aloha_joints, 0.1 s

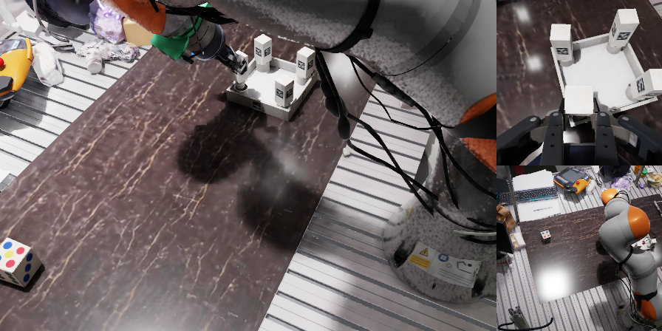R joints 25 51 -41 -85 -4 60 105, 523 -203 95, -19 -55 -82, -95 32 0, 30. Camera 94 541 756, 31 -57 -76, -89 -45 -3
[0.440, 0.897, -0.717, -1.491, -0.066, 1.049, 1.829, 0.35]

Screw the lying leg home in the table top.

[0.437, 0.901, -0.712, -1.494, -0.061, 1.044, 1.829, 0.00]
